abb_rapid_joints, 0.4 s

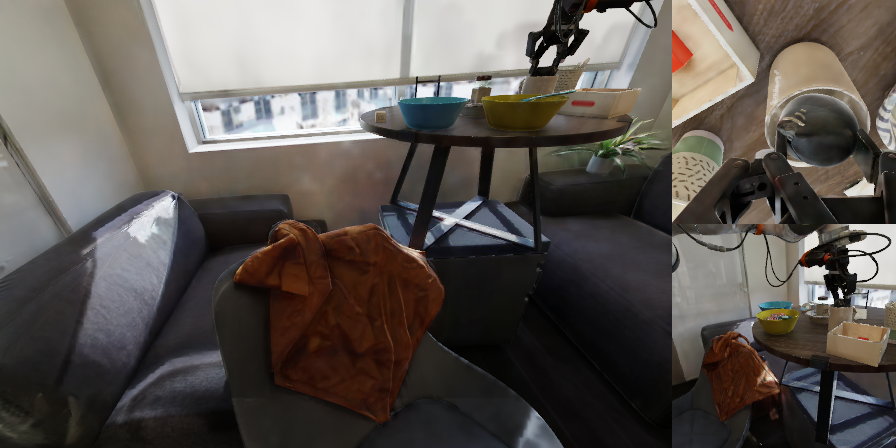R joints -9 39 -40 -62 27 108 -9, 661 -429 117, 20 -13 -97, 56 83 0, 49. Camera 191 530 144, 77 -42 -49, -50 -86 -5
MoveAbsJ [-8.5,39.2,-40.5,-61.7,27.0,108.1,-9.1], vmax, fine, tool0;
g_MoveTo 48.6;

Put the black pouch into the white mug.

MoveAbsJ [-6.8,37.6,-40.8,-65.9,26.7,111.7,-9.9], vmax, fine, tool0;
g_MoveTo 9.1;
